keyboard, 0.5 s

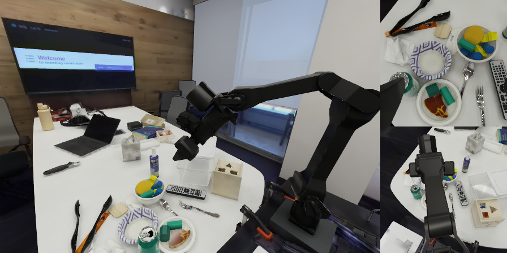R -18 257 467, -60 77 22, 35 1 94, 86. Camera 612, 1 34 94, 100 -4 0

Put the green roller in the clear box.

> a6 f70 w2 k12 e14 l7
